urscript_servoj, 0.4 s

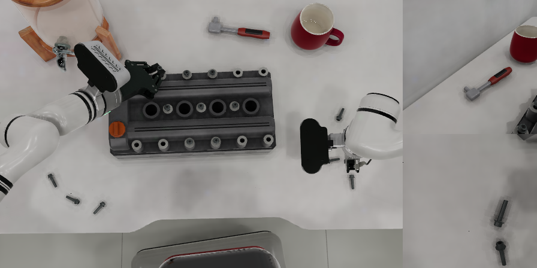R joints 49 72 -160 -92 -113 -66 158, 266 -322 53, -2 -22 -97, 99 -10 0, 22. L joints -34 -92 125 71 97 29 -140, 470 74 130, 48 -59 -65, -79 -61 -4, 12. Camera 160 12 972, 20 -2 -98, -10 -99 0
servoj([0.8591, 1.2624, -2.7849, -1.5989, -1.9764, -1.1596, 2.7512]) # right
rq_move(166) # right
servoj([-0.5915, -1.6068, 2.1743, 1.2415, 1.6910, 0.5134, -2.4459]) # left
rq_move(207) # left

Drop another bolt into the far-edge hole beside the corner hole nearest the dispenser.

servoj([0.8644, 1.3877, -2.8015, -1.6045, -2.1464, -1.2961, 2.7451]) # right
rq_move(162) # right
servoj([-0.4180, -1.7820, 1.9936, 1.1145, 1.3695, 0.4961, -1.8647]) # left
rq_move(255) # left
